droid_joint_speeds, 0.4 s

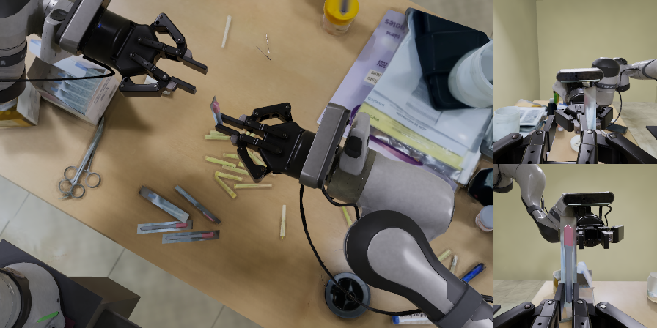R joints -63 99 78 -140 -22 162 -81, 426 99 270, -11 99 -5, 99 10 -4, 12. L joints -82 -45 97 -141 -50 117 131, 455 169 320, 6 -100 0, -100 -6 0, 31. Camera 240 -39 1095, 18 10 -98, 48 -87 0

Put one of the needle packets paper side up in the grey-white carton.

[0.11, -0.08, 0.03, 0.01, 0.20, 0.10, -0.13, 1.00, 0.00, 0.00, 0.00, 0.00, 0.00, 0.00, 0.00, 0.64]
